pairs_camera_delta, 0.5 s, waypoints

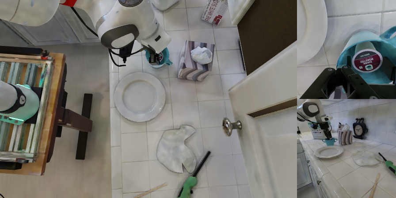R 38 -179 836, 24 24 94, 4 -97 24, 57. Camera 824, 0 -23 -97

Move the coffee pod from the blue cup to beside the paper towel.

position x=-1 y=+1 z=-1 rotation rx=+0.1 ry=-0.2 rz=-0.1 grip=-43
